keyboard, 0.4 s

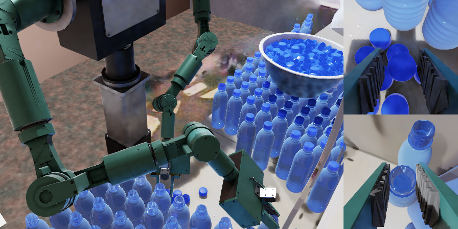R 238 672 448, 64 74 -19, -27 -1 -96, 24. L -22 830 633, -4 74 -67, -100 -1 6, 32. Base. Camera 873, 0 62 78, 100 0 0

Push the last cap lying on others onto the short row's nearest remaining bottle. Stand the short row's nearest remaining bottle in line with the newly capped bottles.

R> x4 L> x3
